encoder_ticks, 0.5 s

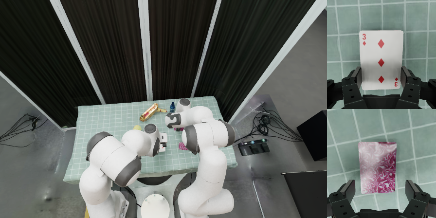R joints 3 28 6 -125 1 153 57, 549 -157 34, -1 5 -100, -100 7 1, 70. L joints -59 15 20 -150 -35 165 33, 358 -1 45, 1 -9 -100, -100 -10 0, 52. Camera -82 -40 1265, 54 0 -84, 3 -100 2
2085,2368,2113,627,2054,3787,2693,70,1374,2213,2277,345,1655,3920,2421,52

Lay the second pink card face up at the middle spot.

2116,2398,2082,644,2022,3800,2731,70,1315,2264,2318,370,1729,3905,2322,12
